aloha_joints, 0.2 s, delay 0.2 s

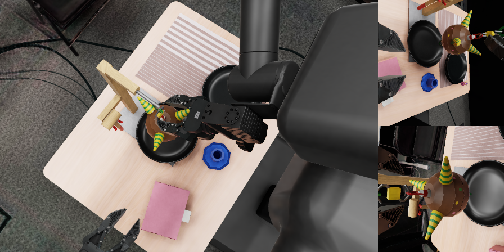R joints 103 -157 -56 -134 85 24 95, 313 34 314, 71 13 -70, -21 98 -3, 49. L joints -92 81 -148 -88 38 -43 -42, 248 293 253, -2 -81 -58, -100 2 -1, 39. Camera 162 154 1058, 12 -17 -98, -83 -56 0
[-1.605, 1.408, -2.577, -1.530, 0.666, -0.748, -0.731, 0.37, 1.800, -2.734, -0.979, -2.338, 1.487, 0.425, 1.656, 0.45]

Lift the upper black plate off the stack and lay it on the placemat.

[-1.570, 1.387, -2.577, -1.502, 0.609, -0.811, -0.634, 0.37, 1.798, -2.735, -0.981, -2.359, 1.494, 0.426, 1.680, 0.47]
